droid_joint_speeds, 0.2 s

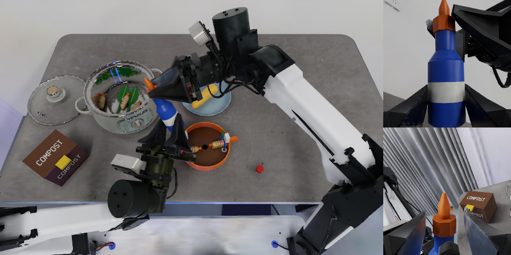R joints 36 102 108 -33 -66 0, 279 74 379, -23 95 -20, 89 12 -45, 40. L joints -70 80 31 81 -52 -6, 249 45 312, 93 -22 29, -35 -78 52, 38. Camera -3 3 739, 47 0 -88, -2 -100 0

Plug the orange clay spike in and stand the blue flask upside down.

[-0.18, -0.04, 0.08, -0.33, -0.15, -0.22, 0.54, 0.03, -0.07, 0.01, -0.24, 0.05, 0.21, 1.00]
